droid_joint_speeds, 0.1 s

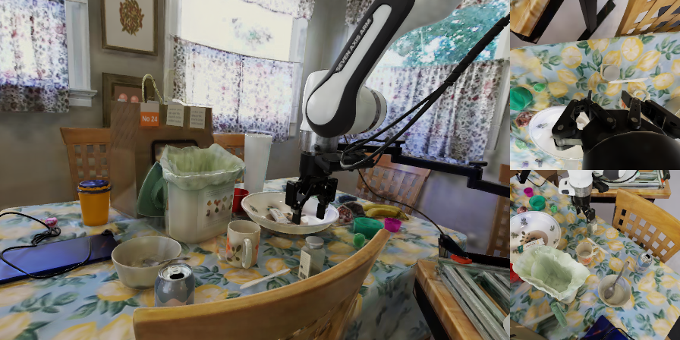R joints 3 10 -34 -146 10 154 9, 384 -245 138, -1 -1 -100, 74 67 -1, 73. Camera 414 460 408, 15 -96 -22, -98 -18 8

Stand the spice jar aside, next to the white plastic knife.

[-0.04, -0.04, 0.04, -0.03, -0.07, 0.00, 0.07, 0.18]
